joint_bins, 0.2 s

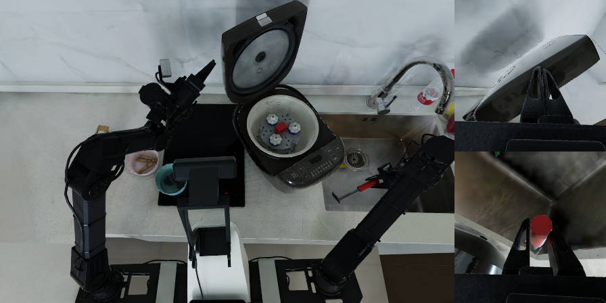R joints -53 133 -89 54 37 1, 256 -560 222, 12 43 -90, -86 -41 -31, 20. L joints -36 115 -84 -59 -11 -49, 502 -8 575, 70 -67 24, -52 -24 82, 0. Camera 20 -43 1116, 39 0 -92, -3 -100 -1

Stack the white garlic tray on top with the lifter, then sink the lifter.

129 148 116 125 132 133 0 128 128 128 128 128 128 0
